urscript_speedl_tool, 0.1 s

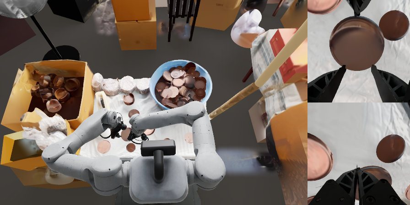R -141 1231 387, -18 98 4, -68 -9 -73, 0. L -238 1229 411, 17 98 -3, -22 1 -98, 52. Camera 1264, -1 89 46, 100 2 0

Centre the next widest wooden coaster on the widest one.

speedl(in_tool([0.020, -0.053, -0.012, 0.00, 0.00, 0.00]), a=5) # right
rq_move(255) # right
speedl(in_tool([0.046, -0.034, 0.008, 0.00, 0.00, 0.00]), a=5) # left
rq_move(97) # left
